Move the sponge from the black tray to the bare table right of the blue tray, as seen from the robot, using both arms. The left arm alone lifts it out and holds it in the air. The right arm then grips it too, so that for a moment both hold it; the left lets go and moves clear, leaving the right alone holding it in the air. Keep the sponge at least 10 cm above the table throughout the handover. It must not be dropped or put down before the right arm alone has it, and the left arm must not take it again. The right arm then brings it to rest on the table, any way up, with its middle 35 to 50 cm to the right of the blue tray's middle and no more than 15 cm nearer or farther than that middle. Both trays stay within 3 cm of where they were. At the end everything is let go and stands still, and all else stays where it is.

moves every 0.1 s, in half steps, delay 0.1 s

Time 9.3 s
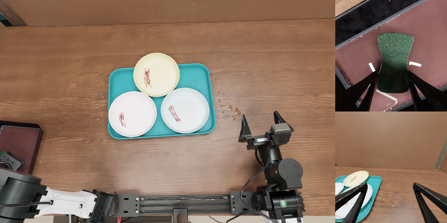C571 R562674304487504599599500513095 L354723269475595518554498584051

L501500499500500500493
L500500500499500501493
L500500500499500501493
hold
L499500499500500500504
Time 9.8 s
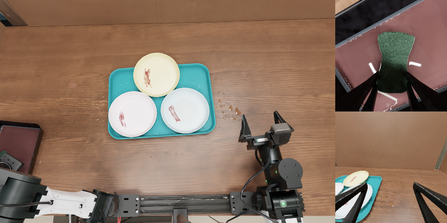C571 R562674304487504599599500513095 L354724269475595518554498584050

L499498499
hold
R496500504494498503500 L500476500
R490502508490496508500 L503454503
R485500513485492513500 L506424511506498505500
R481486515487492518500 L505402521511494512500
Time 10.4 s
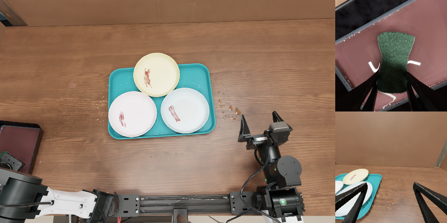C571 R562678305486511598599502514095 L358722269480597517554496584050

R477474514490490520500 L497388527515492519500
R475468515491490525500 L507390536524490521500
R468470517491486527500 L521400543532488521500
R470472516493488526500 L527420538532488518500
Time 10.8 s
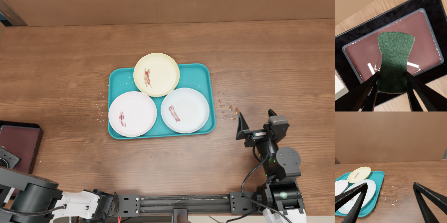C571 R560678307482518597598512516095 L360708273470593523551495586050

R465472517490486529500 L533428544539488516500
R461470522487486532500 L539432546548488516500
R457470526488484535500 L548434551555490514500
R455472526486484536500 L551434554559492513500
